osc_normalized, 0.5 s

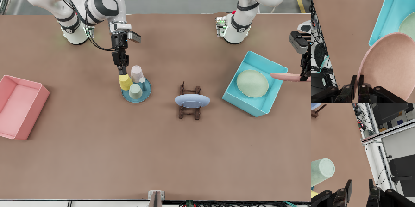R 422 -153 252, 90 7 -43, 43 -26 86, 32. L 499 617 346, 46 7 -89, -88 18 -44, 6. Camera 866 22 1032, -34 -2 -94, -1 100 -2

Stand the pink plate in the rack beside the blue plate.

[0.000, 0.000, 0.000, 0.000, 0.000, 0.000, 0.27, 0.061, -0.439, 0.109, 0.007, -0.243, -0.023, 1.00]
